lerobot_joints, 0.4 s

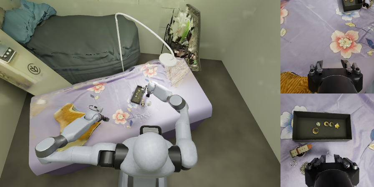R joints 21 88 -95 40 65 -36 -33, 683 -21 51, 27 11 -96, 92 -34 22, 27. L joints 58 -2 2 -114 -79 42 -5, 390 363 117, 34 -16 -93, -42 -91 0, 61. Camera -123 40 1439, 51 1 -86, 3 -100 1
{"right_j1.pos": 21.5, "right_j2.pos": 87.9, "right_j3.pos": -95.2, "right_j4.pos": 40.0, "right_j5.pos": 64.9, "right_j6.pos": -35.9, "right_j7.pos": -32.8, "right_grip.pos": 30, "left_j1.pos": 58.2, "left_j2.pos": -1.8, "left_j3.pos": 1.6, "left_j4.pos": -113.5, "left_j5.pos": -79.1, "left_j6.pos": 42.1, "left_j7.pos": -5.4, "left_grip.pos": 68}

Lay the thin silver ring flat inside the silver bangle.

{"right_j1.pos": 19.1, "right_j2.pos": 89.5, "right_j3.pos": -95.8, "right_j4.pos": 36.1, "right_j5.pos": 64.3, "right_j6.pos": -34.2, "right_j7.pos": -33.5, "right_grip.pos": 30, "left_j1.pos": 58.2, "left_j2.pos": -1.8, "left_j3.pos": 1.6, "left_j4.pos": -113.5, "left_j5.pos": -79.1, "left_j6.pos": 42.1, "left_j7.pos": -5.4, "left_grip.pos": 69}
